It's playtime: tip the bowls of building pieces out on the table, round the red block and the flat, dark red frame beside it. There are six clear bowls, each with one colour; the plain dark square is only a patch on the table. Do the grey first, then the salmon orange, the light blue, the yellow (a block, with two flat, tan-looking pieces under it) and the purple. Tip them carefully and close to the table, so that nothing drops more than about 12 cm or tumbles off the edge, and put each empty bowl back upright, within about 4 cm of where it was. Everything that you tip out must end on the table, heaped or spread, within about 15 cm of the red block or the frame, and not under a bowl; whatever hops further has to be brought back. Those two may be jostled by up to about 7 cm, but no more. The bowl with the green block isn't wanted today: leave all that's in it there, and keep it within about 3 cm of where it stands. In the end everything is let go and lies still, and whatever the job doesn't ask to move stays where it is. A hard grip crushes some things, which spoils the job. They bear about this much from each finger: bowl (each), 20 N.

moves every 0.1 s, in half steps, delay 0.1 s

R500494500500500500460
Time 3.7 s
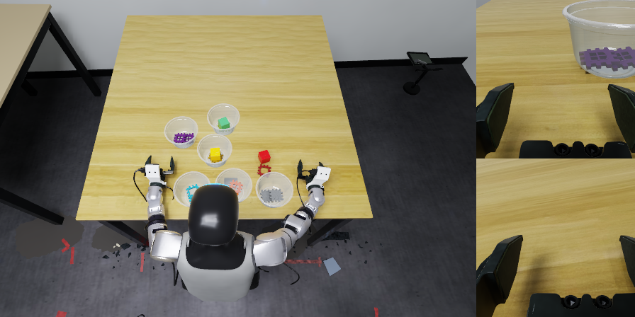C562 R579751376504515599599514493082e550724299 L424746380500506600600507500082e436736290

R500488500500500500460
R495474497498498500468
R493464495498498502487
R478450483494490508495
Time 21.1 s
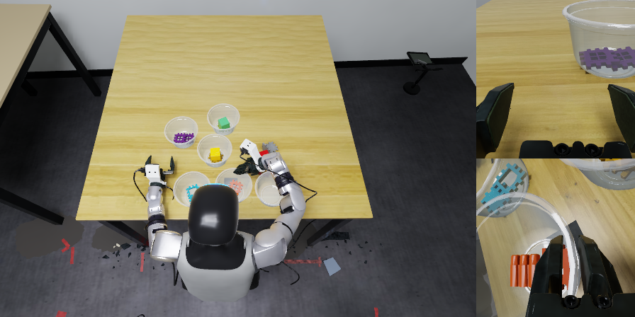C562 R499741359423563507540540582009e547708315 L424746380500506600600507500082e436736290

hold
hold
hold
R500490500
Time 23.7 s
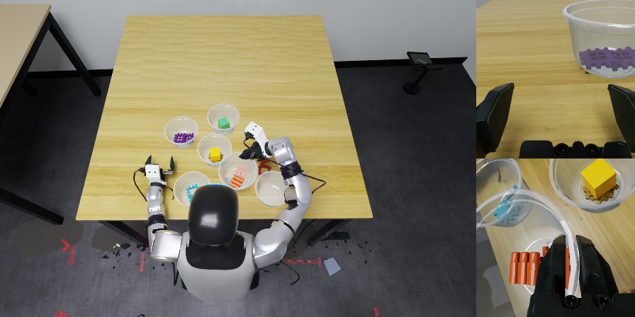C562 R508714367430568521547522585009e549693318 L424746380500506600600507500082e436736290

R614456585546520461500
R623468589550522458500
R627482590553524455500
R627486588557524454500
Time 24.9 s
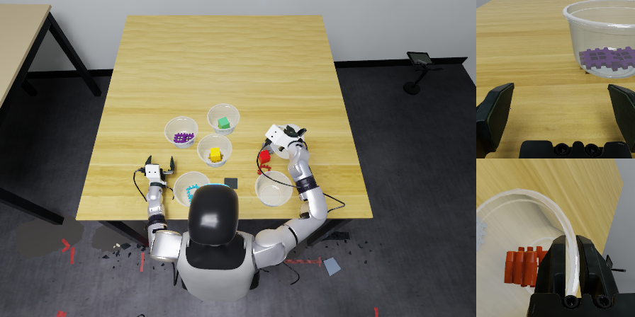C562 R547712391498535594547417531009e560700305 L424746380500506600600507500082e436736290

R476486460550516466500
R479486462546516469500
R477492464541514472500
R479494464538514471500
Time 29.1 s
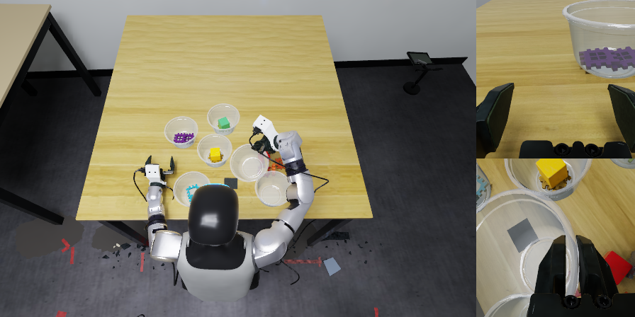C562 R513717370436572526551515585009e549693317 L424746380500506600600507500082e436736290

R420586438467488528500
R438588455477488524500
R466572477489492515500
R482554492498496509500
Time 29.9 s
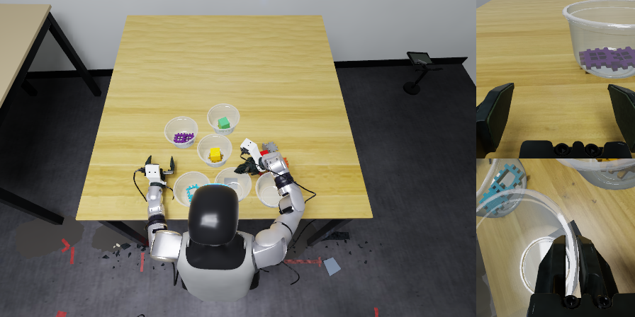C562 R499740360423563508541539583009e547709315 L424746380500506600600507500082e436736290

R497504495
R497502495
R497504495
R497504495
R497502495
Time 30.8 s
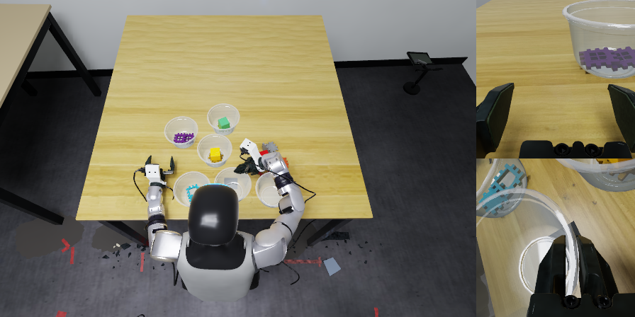C562 R499740360423563508540539583009e547709315 L424746380500506600600507500082e436736290

R499502496
R499502496
hold
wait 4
R500502500500500500521 L505494497498504498460
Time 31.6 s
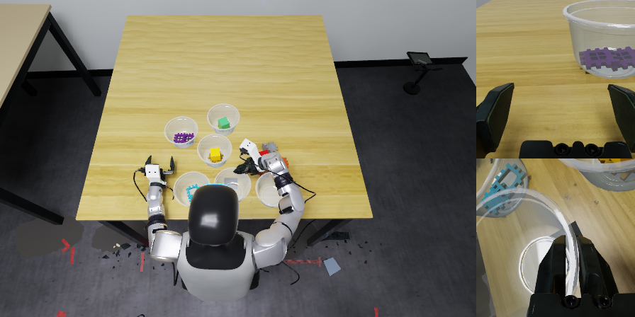C562 R499740360423563507540539583009e547710315 L424746380500506600600507500082e435735290

R500502500500500500521 L508486492494510499460
R499494504502498502514 L523474482485524497468
R498488509 L533466476478534495487
R503478505 L550458466469546491495
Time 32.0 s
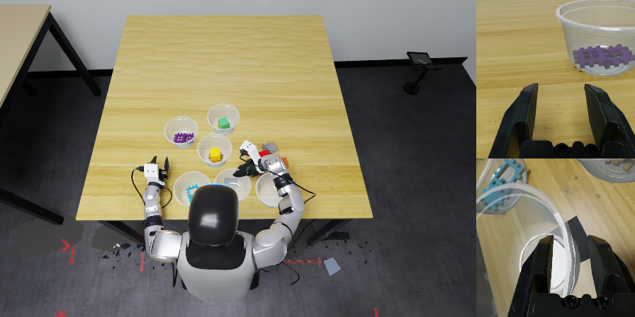C562 R499742359423564506541541582029e547710315 L425743378508512599599507491039e432734288

R509470502 L560454457462554488500
R537442500506508501500 L561452453458558487500
R561416498508514500500 L560452449458560487500
R587430496518534500500 L558462448456558486500
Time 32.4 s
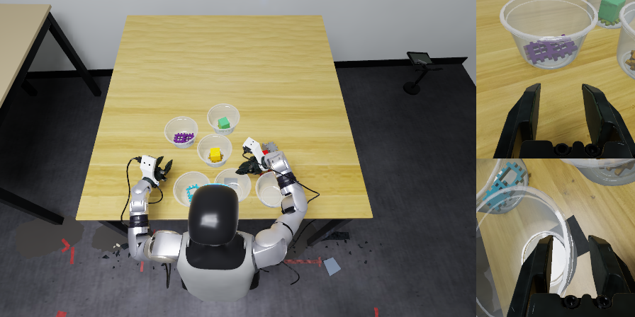C562 R506734360425565512545537581030e551708312 L436734370544535583589497455036e421725288

R604460497526550498500 L555470446456558486500
R613474499534560498500 L555482446456558486500
R614466506540562497500 L553494445454556488500
R617464508542562496500 L546496450458550489500
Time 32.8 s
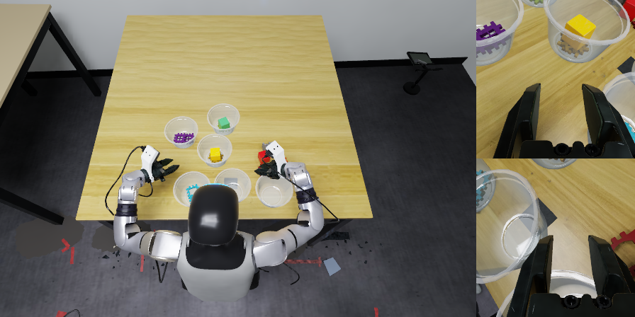C562 R526732358436563545571525566030e561711298 L446729361571549551566478428036e414715294

R624464511542564494500 L537498455463544490500
R628462512543566492500 L523500466472532492500
R631466509543566492500 L513502476478520495500
R635470506541568491500 L502502489489508498500
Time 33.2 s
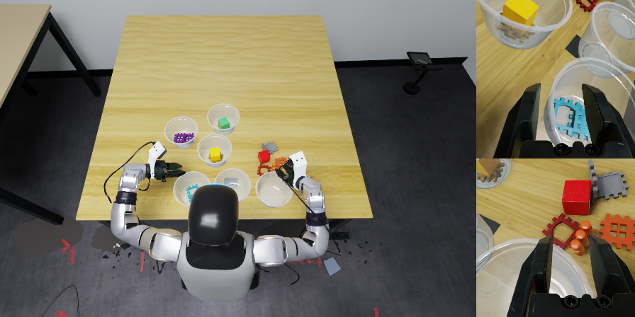C562 R547729359462551577592512537030e562718284 L453728355582552523547462420036e414709300

R641472505540568489500 L496500499
R630476501534562488500 L493496504
R618482497530556489500 L493496504
R588488498521542491500 L493494506
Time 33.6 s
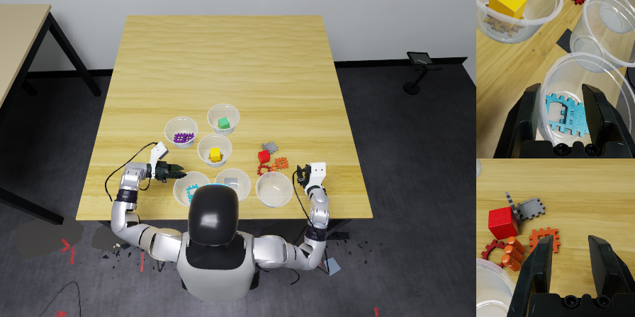C562 R568726360497533594600504502030e558725277 L453729354583552521545460420036e414709301

R565494495515530493500 L493494506
R536498496506516492500 L493494506
R518500496501508496500 L495494503
R507502496 L497496503
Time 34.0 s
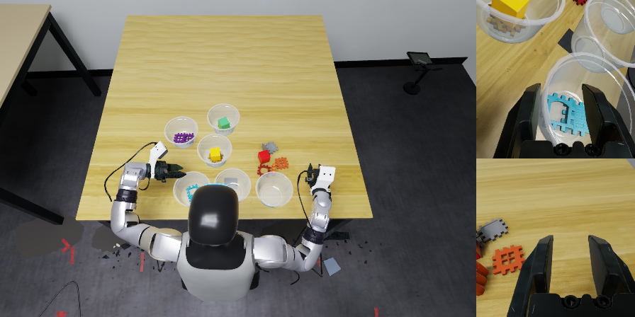C562 R575725360509526596599502490030e556727276 L453729354582552522546460421036e414708301

R505504497
R503504497
R503502497
R502502498
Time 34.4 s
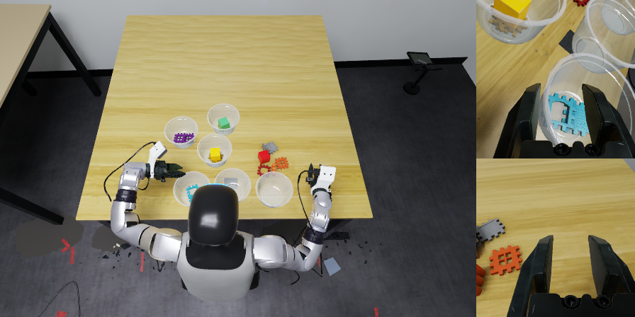C562 R576725360510527596599502489030e556727276 L452728355582552522546460421036e414708301

hold
hold
L509514502
L515526505
L527548508
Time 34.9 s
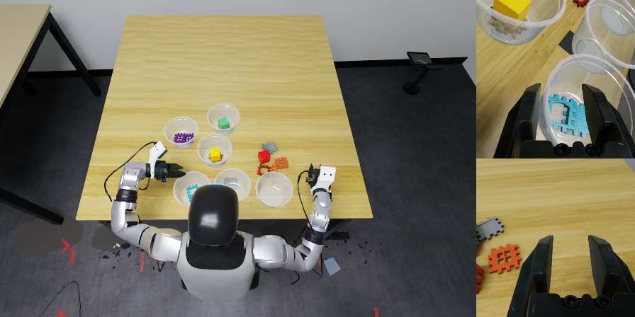C562 R576725360510527596599501489030e556727276 L453729355583551523546461420036e415710301

L530564507
L526558504497500503494
L517546502498500502494
L510528500498500502488
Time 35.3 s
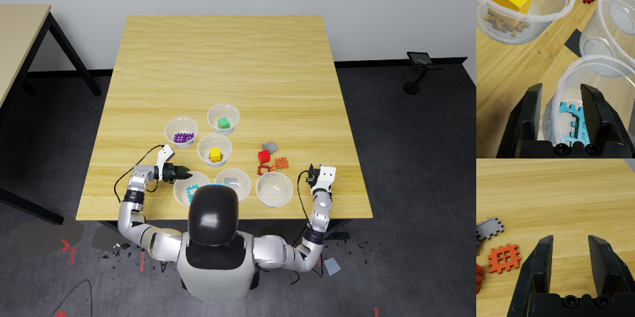C562 R576725360510527596599501489030e556727276 L458738357583551523546461421031e417714302

L506516499498500500488
L503508497498500502488
L503506497498502500488
L505506497498502500490
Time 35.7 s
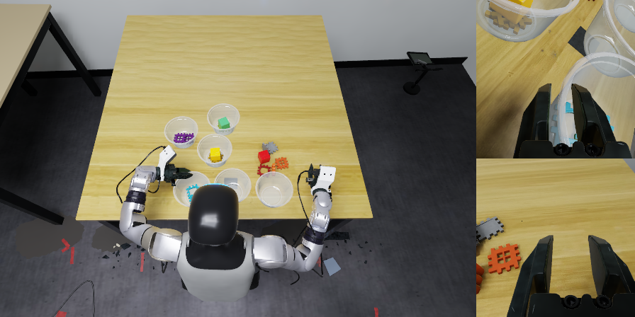C562 R576725360510527596599501489030e556727276 L458739357582552523547461421015e418715302

L503506495498502500494
L503504497
L503504497
L502504498
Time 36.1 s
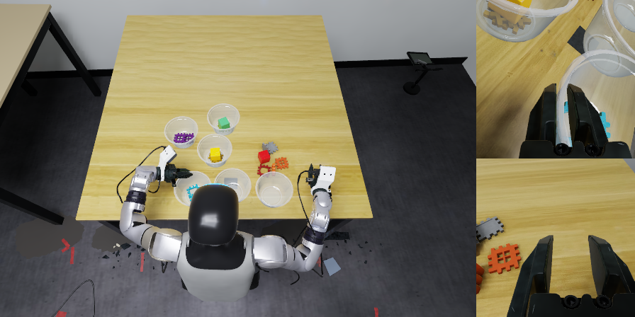C562 R576725360510527596599501489030e556727276 L459739357583552522546461420009e418715302

L502488498
L502470498
L500454498
L502438502
L501452504
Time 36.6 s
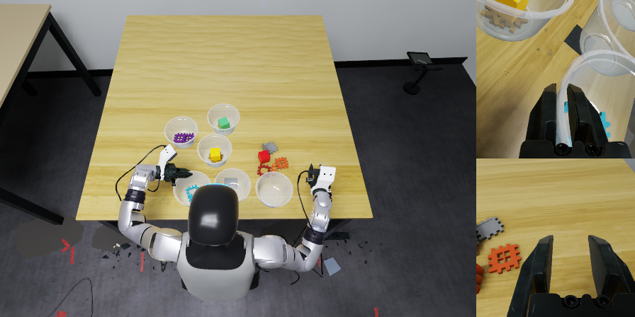C562 R576725360510527596599501489030e556727276 L458735356581554521547460421009e417713303

L501470504
L501484504
L501484504
L500486502
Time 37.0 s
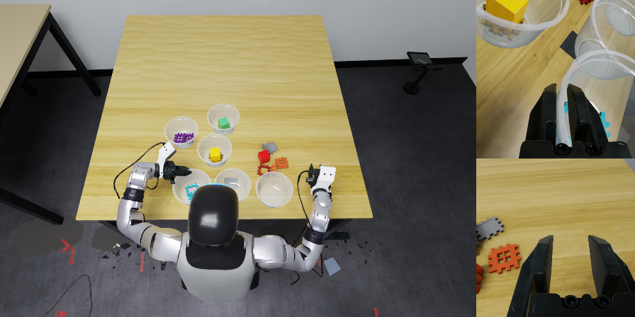C562 R576725360510527596599501489030e556727276 L458733356581554521547460421009e417711303

L500486502
L500488502
L500494502
L500496502
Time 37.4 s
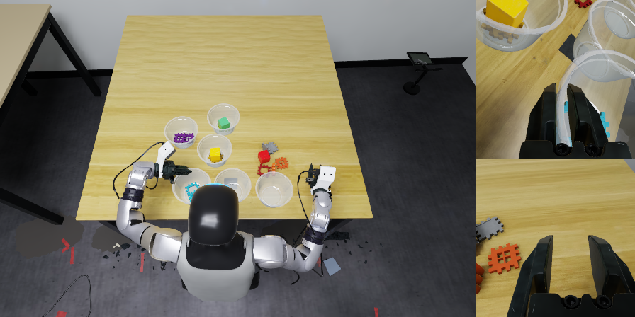C562 R576725360510527596599501489030e556727276 L459731356582553522547460421009e416711303

hold
hold
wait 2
L504488507503500503500
L509476514508498506500
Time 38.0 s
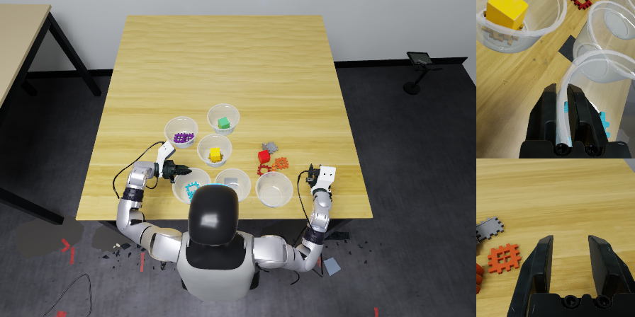C562 R576725360510527596599501489030e556727276 L459730357582552522546461420009e417710304

L523452530515498513500
L536434541523496519500
L552418558531496526500
L562422566531494530500
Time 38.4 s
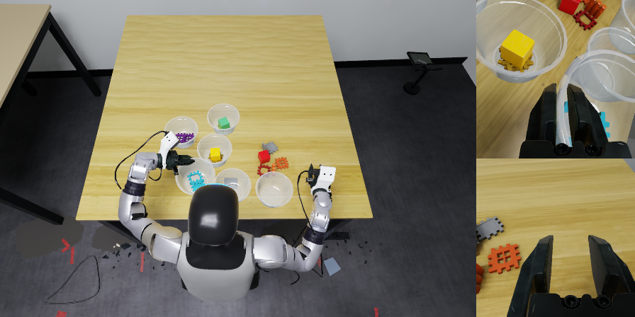C562 R576725360510527596599501489030e556727276 L465716364578554532549478416009e421705312

L571434578535492535500
L575450585536490539500
L583470592540488542500
L588480595545486545500
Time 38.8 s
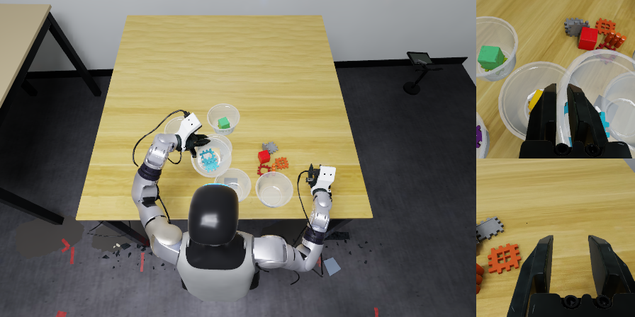C562 R576725360510527596599501489030e556727276 L482702378567558546551509415009e434696323

L597490591552486546500
L600492588558486548500
L599500572563486549500
L594502559565486551500
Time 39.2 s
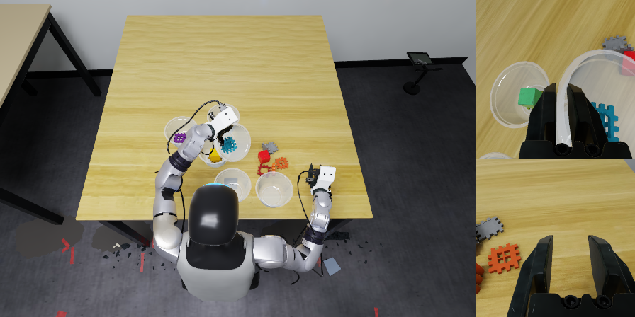C562 R576725360510527596599501489030e556727276 L503701391551555567548546425009e452692329

L577512530565486551500
L566516509567488550500
L548520485564490547500
L540522468559492544500
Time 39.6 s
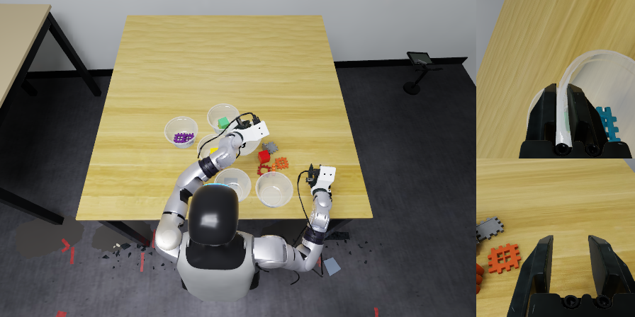C562 R576725360510527596599501489030e556727276 L516706392534540585534579449009e466696327

L530520462554494537500
L532516460551496533500
L529510465548496530500
L529508465546498529500
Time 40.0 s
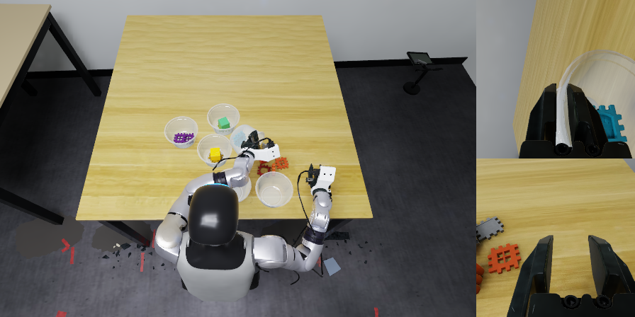C562 R576725360510527596599501489030e556727276 L522713385525524594518594471009e472703324

L522502472544496529500
L519498475544498529500
L511482487539498526500
L505472495536500524500
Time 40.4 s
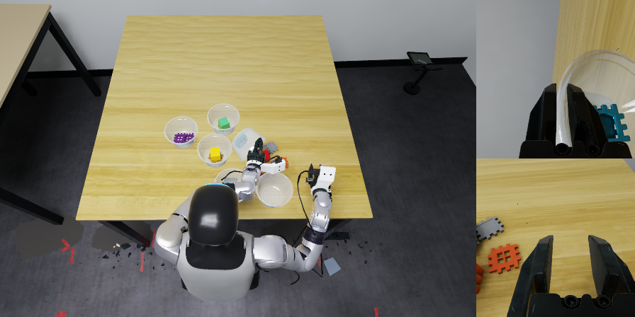C562 R576725360510527596599501489030e556727276 L525716381521509597504599490009e476707321

L502468500527502518500
L505470497521504512500
L507476496516504507500
L511482493511504504500
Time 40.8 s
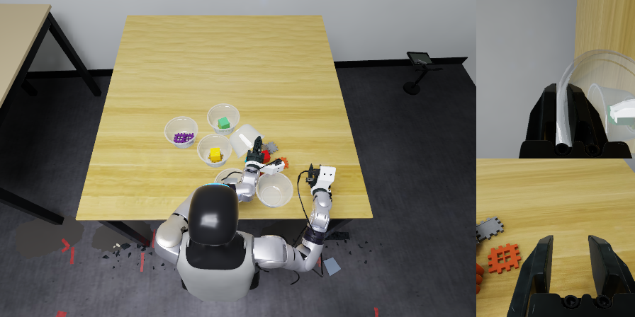C562 R576725360510527596599501489030e556727276 L523714382520502598497600498009e476707321

L511482493511504504500
L511482493511504504500
L511482493509504504500
L511484493509504502500
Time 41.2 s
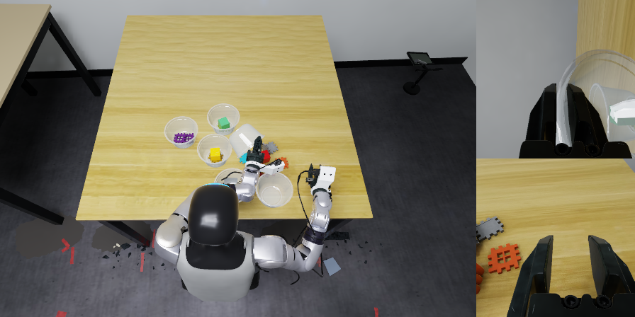C562 R576725360510527596599501489030e556727276 L524713382521501598496600500009e476707321

L509488494507502503500
L505494497
hold
hold
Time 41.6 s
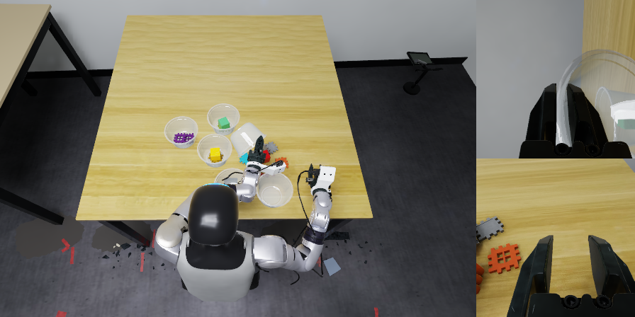C562 R576725360510527596599501489030e556727276 L525712382522499598496600502009e476707321

hold
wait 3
L494490508492502494500
L487482515485502489500
L477476532466504475500
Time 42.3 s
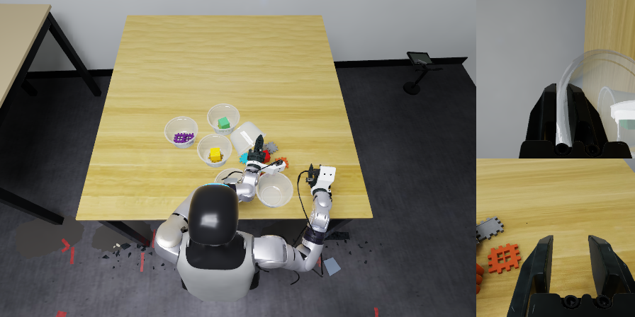C562 R576725360510527596599501489030e556727276 L523709383521499598497600502009e474705322

L467480545451506464500
L458474557436508453500
L460472558428510445500
L451472544425512441500
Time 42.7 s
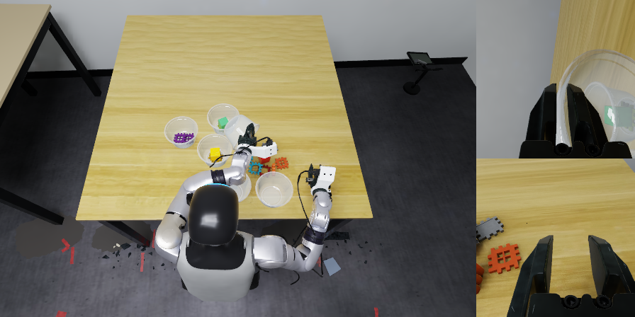C562 R576725360510527596599501489030e556727276 L514703394525524594519594471009e466698327

L437478531425510441500
L419486496425512441500
L412492465426512439500
L406500431429514440500
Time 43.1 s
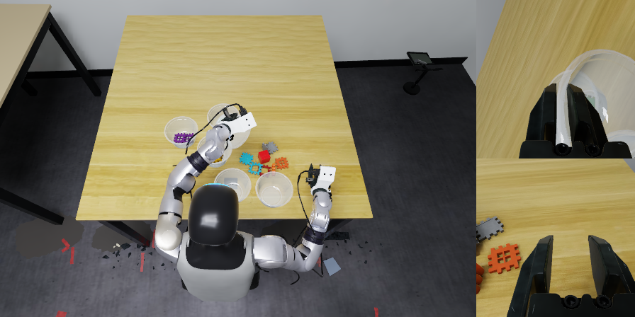C562 R576725360510527596599501489030e556727276 L496701398538551577545562436009e453692328

L413506407431516442500
L416516392438516446500
L421522387443516448500
L431536387448514451500
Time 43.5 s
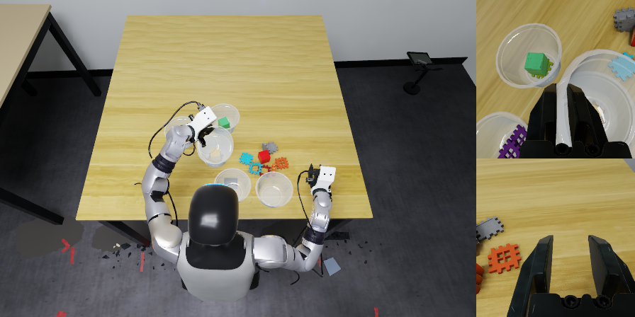C562 R576725360510527596599501489030e556727276 L476707383556563553556518419009e434696323

L438544389452514452500
L447564395457512455500
L453570404461512458500
L465574420469510462500
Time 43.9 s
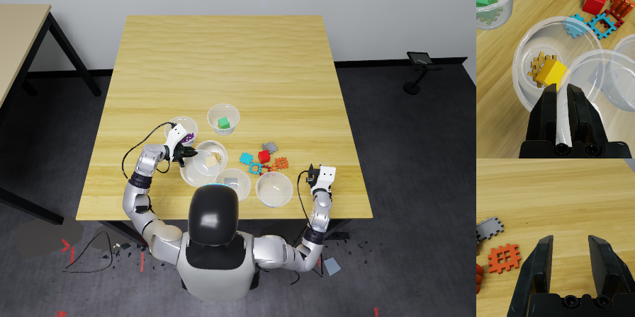C562 R576725360510527596599501489030e556727276 L462723365572561531554478419009e421705312

L471576435476508467500
L483564463486504475500
L494552483496504482500
L499530496502502491500
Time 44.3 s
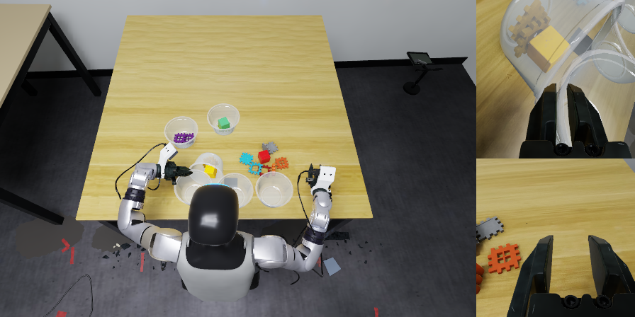C562 R576725360510527596599501489030e556727276 L459737357582553522547461421009e417713303

L497526497
L499510496
L497508495
L496508493
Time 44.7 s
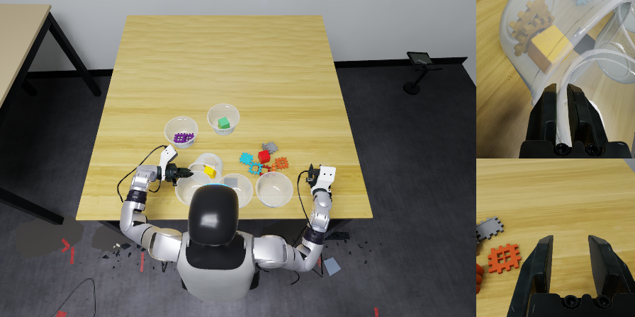C562 R576725360510527596599501489030e556727276 L459739357583552522546462420009e418715302

L496508493
L496508493
L496508493
L498508492
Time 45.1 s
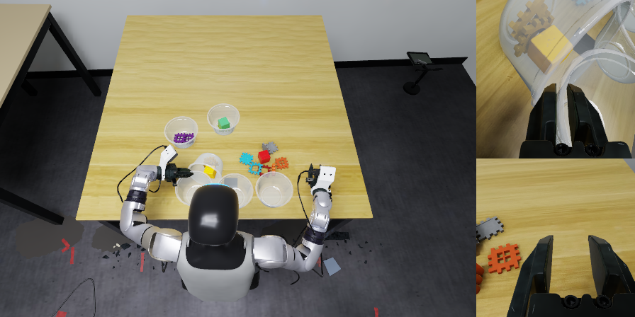C562 R576725360510527596599501489030e556727276 L459739357583551522545462419009e418715302

L499506494
L499506494
L499506494
L499506494
L499506494
L499506494
L499506494
L499506494
L499506494
L499506494496500501515
L499506494496500499515
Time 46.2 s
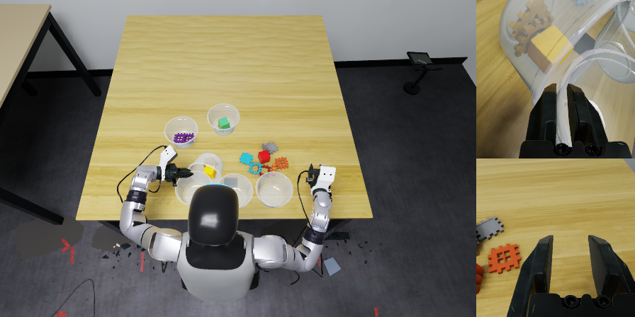C562 R576725360510527596599501489030e556727276 L459740357582553522547461421013e418715302

L500498498500500498510
L501488504
L501490504
L501490504
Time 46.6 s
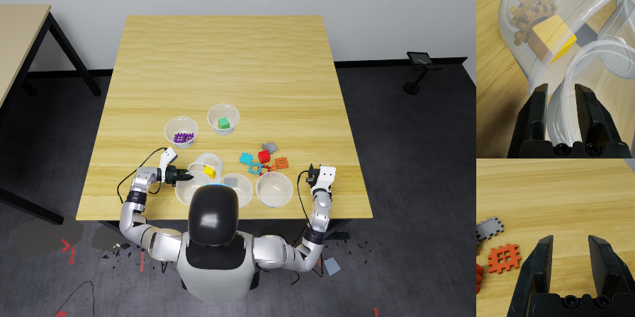C562 R576725360510527596599501489030e556727276 L458741356582553522547460422023e418715302

L502492502
L496482499
L491474496
L481450488515510505500
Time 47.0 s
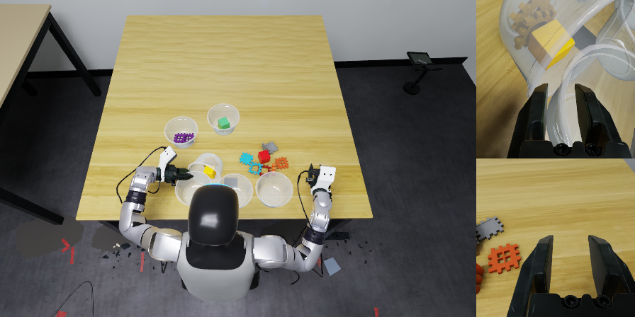C562 R576725360510527596599501489030e556727276 L457739356582553523547461421023e416714301

L479430478530518507500
L487434478548528514506
L502448481558534513506
L511464487566536518510
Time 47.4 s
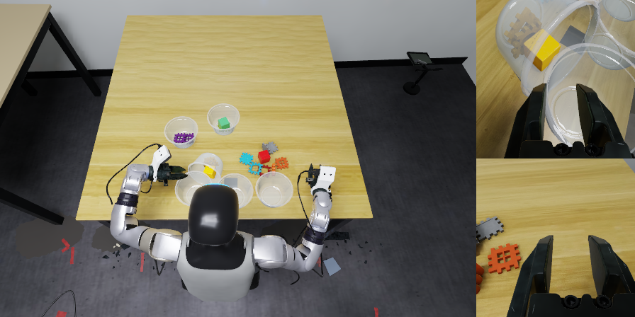C562 R576725360510527596599501489030e556727276 L455728353582552523536483408028e413710297

L510472490566534520507
L515476493568534521500
L519480494568534521500
L525484494567534522500
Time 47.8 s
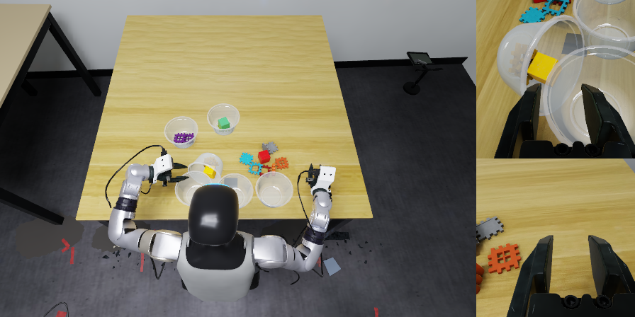C562 R576725360510527596599501489030e556727276 L458723351582550526515525404035e413711295

L527488494567534522500
L534492496564534520500
L539494499566534520500e508508508
L546502502560530519500e510508516
